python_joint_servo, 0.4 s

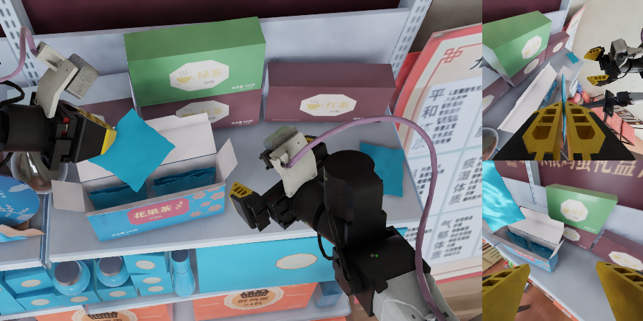R joints 13 71 49 -2 -16 -13, 377 -118 198, 79 46 -39, 54 -84 9, 94. L joints -3 113 125 -78 53 33, 412 97 274, 20 -81 -56, -79 -47 39, 4. Camera 15 -4 856, 50 -11 -86, -14 -99 4
right.servo_j([0.220, 1.239, 0.856, -0.036, -0.281, -0.227])
right.gripper.move(0.094)
left.servo_j([-0.052, 1.969, 2.181, -1.368, 0.917, 0.570])
left.gripper.move(0.004)

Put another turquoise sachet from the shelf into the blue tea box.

right.servo_j([0.109, 1.264, 0.827, -0.113, -0.197, -0.149])
left.servo_j([-0.079, 2.035, 2.308, -1.482, 0.803, 0.733])
left.gripper.move(0.000)
